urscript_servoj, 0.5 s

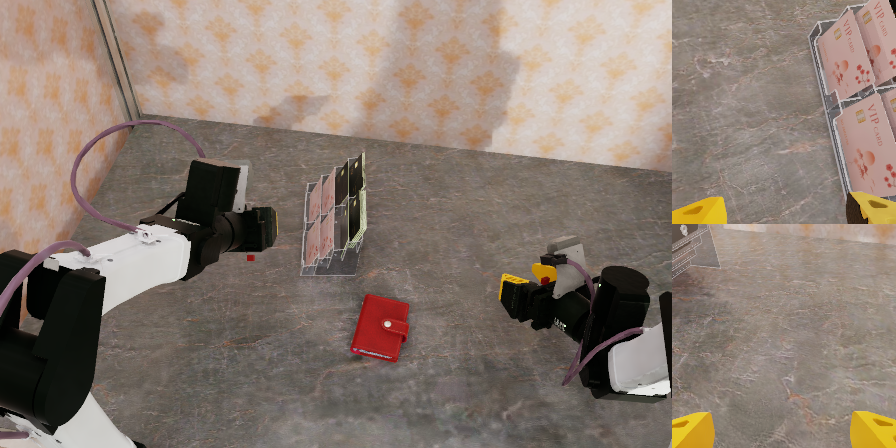R joints 4 107 33 54 -31 -3, 418 -189 83, 76 58 -30, 56 -82 -14, 56. L joints -5 87 51 -4 -2 -15, 416 242 129, 74 -8 -66, 3 -99 16, 50. Camera -193 -1 868, 64 11 -76, 17 -99 0
servoj([0.0702, 1.8617, 0.5786, 0.9342, -0.5489, -0.0452]) # right
rq_move(100) # right
servoj([-0.0960, 1.5151, 0.8837, -0.0783, -0.0277, -0.2554]) # left
rq_move(118) # left

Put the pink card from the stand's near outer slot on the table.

servoj([0.1618, 2.0908, 0.8760, 0.8607, -0.9128, -0.2191]) # right
rq_move(141) # right
servoj([-0.0803, 1.6669, 1.1608, -0.3836, 0.1458, -0.3524]) # left
rq_move(156) # left
